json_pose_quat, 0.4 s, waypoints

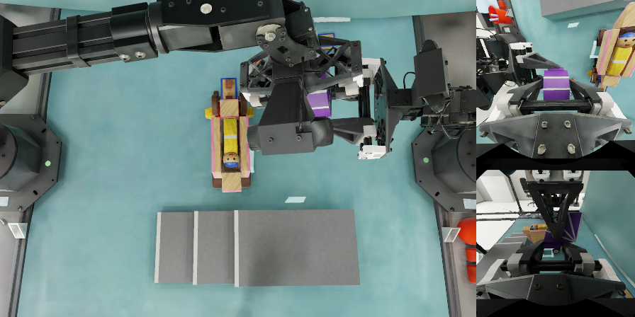R 51 -126 190, 4 98 -18, 100 -5 -2, 38. L 62 -107 224, -1 -41 -91, 3 91 -41, 66. Camera -131 8 668, 21 -1 -98, 0 -100 1
{"right": {"position": [0.051, -0.126, 0.190], "rotation": [0.446, -0.560, -0.528, -0.457], "gripper": 0.038}, "left": {"position": [0.062, -0.107, 0.224], "rotation": [0.000, 0.016, 0.978, -0.209], "gripper": 0.066}}

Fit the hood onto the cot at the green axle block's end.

{"right": {"position": [0.051, -0.126, 0.183], "rotation": [0.444, -0.566, -0.529, -0.450], "gripper": 0.000}, "left": {"position": [0.052, -0.105, 0.222], "rotation": [-0.010, 0.023, 0.977, -0.212], "gripper": 0.062}}
